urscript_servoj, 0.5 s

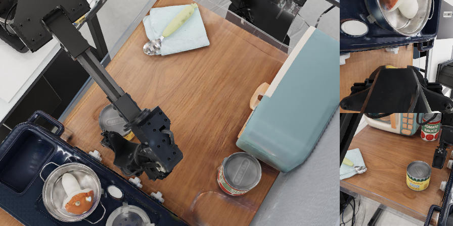R joints -12 44 -22 -16 106 73, 325 -109 69, -66 -12 -74, -74 -4 67, 35. Camera 503 -186 796, -18 24 -95, 80 59 0
servoj([-0.2041, 0.7754, -0.3877, -0.2739, 1.8539, 1.2818])
rq_move(96)

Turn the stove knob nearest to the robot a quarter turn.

servoj([-0.2266, 0.8085, -0.3739, -0.3028, 1.8193, 1.2696])
rq_move(92)
